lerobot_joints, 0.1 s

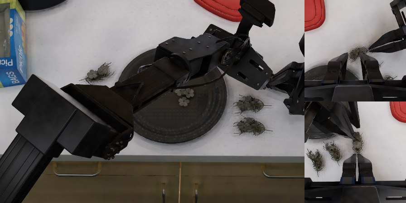R joints -4 55 4 83 43 -138, 502 -195 18, 35 65 -67, 88 -48 0, 3. L joints -39 66 -40 -5 26 11, 526 -143 48, 42 -41 -81, -71 -71 0, 29. Camera -1 -1 852, 48 5 -88, 3 -100 -4
{"right_j1.pos": -4.2, "right_j2.pos": 54.9, "right_j3.pos": 4.2, "right_j4.pos": 83.4, "right_j5.pos": 43.2, "right_j6.pos": -137.8, "right_grip.pos": 4, "left_j1.pos": -38.8, "left_j2.pos": 66.1, "left_j3.pos": -39.6, "left_j4.pos": -5.3, "left_j5.pos": 25.7, "left_j6.pos": 11.3, "left_grip.pos": 43}

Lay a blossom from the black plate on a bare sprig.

{"right_j1.pos": -4.2, "right_j2.pos": 54.9, "right_j3.pos": 4.2, "right_j4.pos": 83.4, "right_j5.pos": 43.2, "right_j6.pos": -137.8, "right_grip.pos": 30, "left_j1.pos": -38.0, "left_j2.pos": 62.5, "left_j3.pos": -36.4, "left_j4.pos": -6.0, "left_j5.pos": 25.6, "left_j6.pos": 13.2, "left_grip.pos": 57}
